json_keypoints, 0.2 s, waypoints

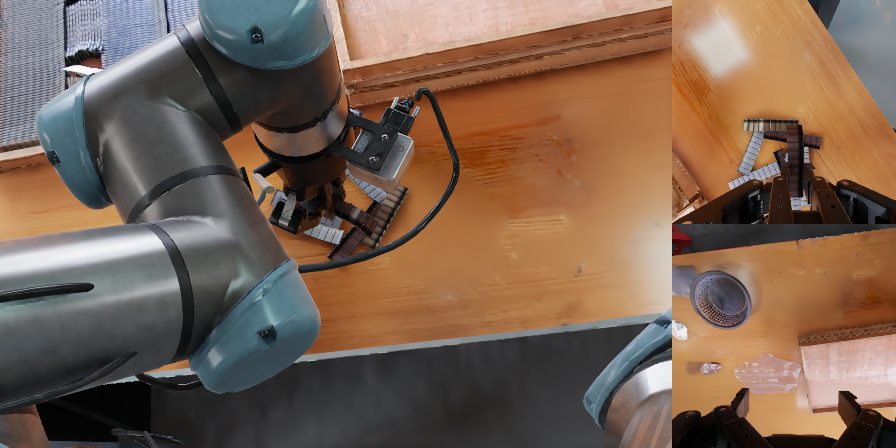R 374 -361 412, 48 1 -88, -2 100 0, 88. L 311 82 71, 5 -2 -100, -90 44 -5, 17. Camera 7 5 713, 39 10 -91, 4 -100 -9
{"right": {"points": [316.5, -361.9, 517.2, 374.9, -414.8, 412.0, 372.8, -307.3, 411.7]}, "left": {"points": [304.5, 84.3, 190.9, 293.8, 89.9, 70.1, 327.3, 73.7, 72.1]}}

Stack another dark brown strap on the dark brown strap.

{"left": {"points": [304.8, 152.9, 191.0, 294.9, 154.3, 70.7, 321.0, 149.2, 71.4]}}
